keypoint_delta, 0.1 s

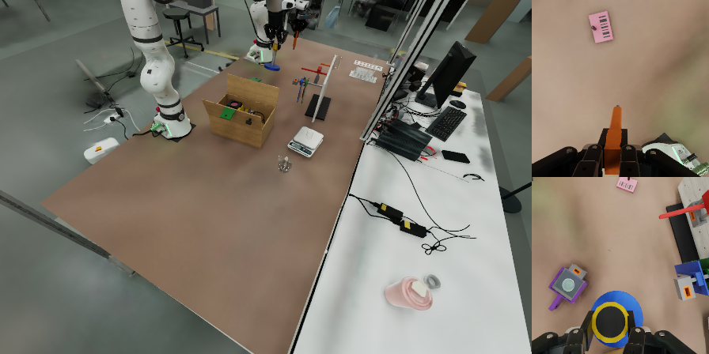R 89 499 1251, 12 98 15, 83 -1 -56, 39. L 251 590 1675, -7 99 12, -94 -2 -34, 15. Camera 868, 5 81 59, 100 -7 0

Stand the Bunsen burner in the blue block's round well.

R427467426507498484448500541 L500500500514500505486500495
